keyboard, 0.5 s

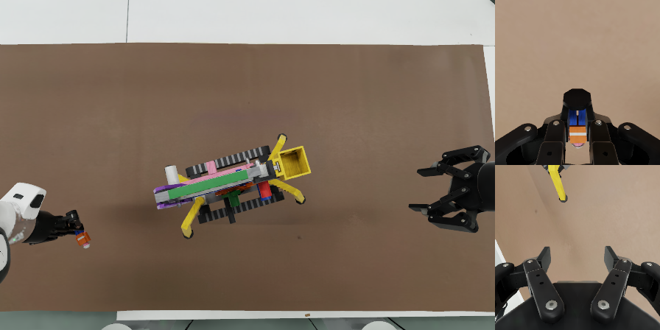R 330 486 8, -33 94 -3, 41 17 90, 71. L -479 729 -97, 10 98 -18, 87 0 48, 18. Camera 748, 0 99 11, 100 0 0

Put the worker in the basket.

R> x1 L> r33 s1 x18
